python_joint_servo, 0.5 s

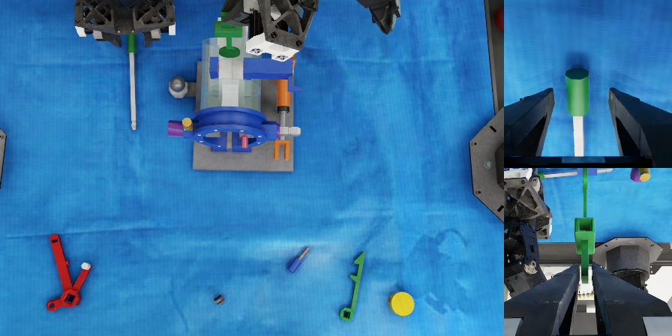R joints -17 6 -11 9 65 161, 116 9 303, 1 51 -86, -100 0 -1, 4. L joints 36 19 24 5 50 -62, 221 186 21, 2 8 -100, 8 -99 -8, 34. Camera -168 -2 809, 21 -2 -98, 1 -100 2
right.servo_j([-0.290, 0.112, -0.190, 0.155, 1.138, 2.817])
right.gripper.move(0.004)
left.servo_j([0.626, 0.326, 0.424, 0.087, 0.877, -1.088])
left.gripper.move(0.034)

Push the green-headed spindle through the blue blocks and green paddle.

right.gripper.move(0.000)
left.servo_j([0.626, 0.340, 0.435, 0.092, 0.864, -1.090])
